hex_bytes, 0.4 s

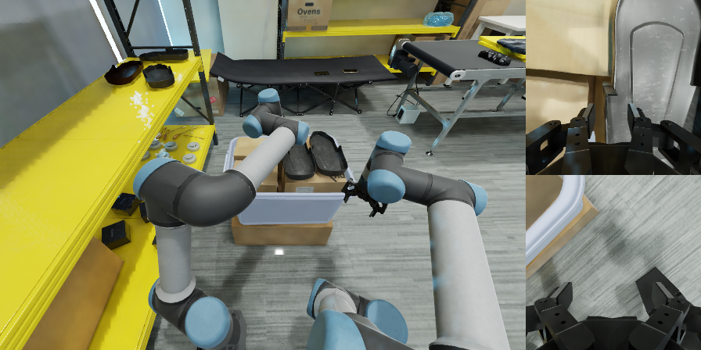R 330 632 445, -2 100 -1, 75 1 -66, 85. L 79 642 757, 23 97 2, 97 -23 8, 36. Camera 1240, -1 72 69, 100 2 0

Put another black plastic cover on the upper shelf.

80080080080080080000080680281F80D7F57F7FFF
